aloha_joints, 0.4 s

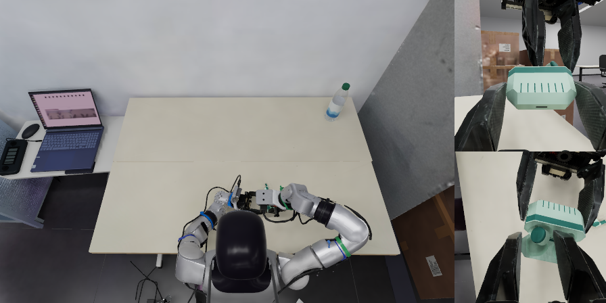R joints 61 -128 -84 -33 65 50 48, 209 -109 158, 6 33 -94, 100 -4 5, 24. L joints -45 11 -52 43 -63 -30 -80, 230 -92 135, -26 -88 39, -96 28 0, 53. Camera -98 26 1049, 52 1 -85, 0 -100 -2
[-0.786, 0.190, -0.904, 0.758, -1.093, -0.524, -1.393, 0.65, 1.062, -2.236, -1.470, -0.579, 1.137, 0.868, 0.838, 0.29]

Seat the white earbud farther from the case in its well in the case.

[-0.781, 0.187, -0.904, 0.748, -1.094, -0.525, -1.389, 0.47, 1.046, -2.227, -1.487, -0.576, 1.119, 0.892, 0.885, 0.28]
